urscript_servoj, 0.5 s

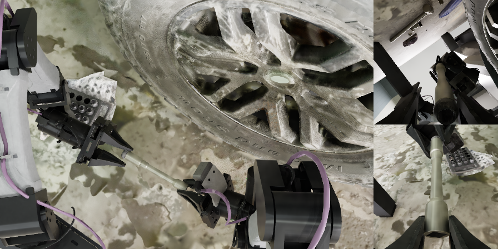R joints 31 148 43 60 -59 -29, 232 74 237, -12 93 -36, 98 5 -19, 21. L joints 40 159 67 -61 57 12, 221 232 233, 17 -95 -25, 84 1 55, 35. Camera 68 -33 1138, 30 19 -93, 54 -84 0
servoj([0.5342, 2.5762, 0.7512, 1.0522, -1.0281, -0.4991]) # right
rq_move(194) # right
servoj([0.7057, 2.7827, 1.1748, -1.0693, 0.9973, 0.2028]) # left
rq_move(155) # left

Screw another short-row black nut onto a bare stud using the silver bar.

servoj([0.5143, 2.4646, 0.6482, 1.1070, -0.8614, -0.4510]) # right
rq_move(255) # right
servoj([0.7768, 2.7649, 1.2729, -1.0642, 0.8377, 0.0358]) # left
rq_move(183) # left
